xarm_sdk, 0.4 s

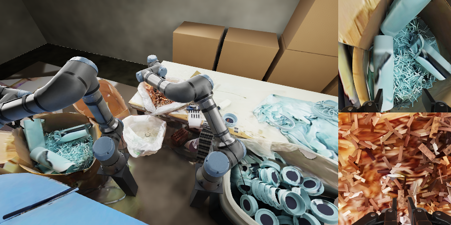R 677 169 72, 0 0 -100, -90 -44 0, 20. L 90 854 202, 5 17 -98, 97 -26 1, 62. Camera -351 -112 952, 66 10 -74, 15 -99 0
right.set_servo_cartesian([676.9, 168.5, 72.3, -180.0, 0.0, -64.1])
right.set_gripper_position(196)
left.set_servo_cartesian([89.7, 853.7, 201.5, 179.6, -10.1, 75.1])
left.set_gripper_position(604)

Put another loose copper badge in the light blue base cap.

right.set_servo_cartesian([679.1, 167.1, 60.2, -180.1, -0.1, -64.1])
right.set_gripper_position(202)
left.set_servo_cartesian([89.7, 853.7, 201.7, 179.7, -10.1, 75.1])
left.set_gripper_position(602)
